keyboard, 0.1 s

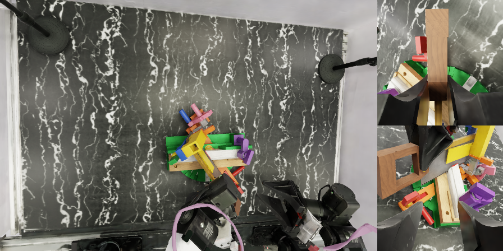R 334 578 -241, -97 15 19, 11 -45 89, 49. L 224 623 -250, 66 67 -33, -73 49 -47, 18. Camera 723, 18 98 -7, 98 -18 0

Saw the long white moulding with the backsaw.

R> x1 L> d4 s6 x18
